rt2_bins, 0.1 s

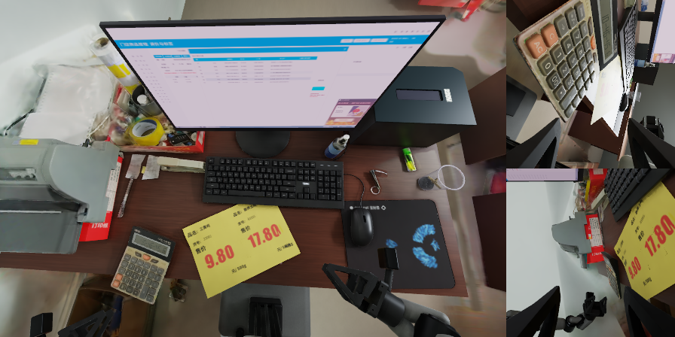R 191 -110 160, 50 85 -18, -16 -12 -98, 54. L 44 427 80, 72 -57 -40, 32 -25 92, 56. Camera 280 48 650, 27 4 -96, 4 -100 -3

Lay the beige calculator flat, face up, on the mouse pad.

0 127 130 128 130 129 123 102 131 127 129 128 126 128 97
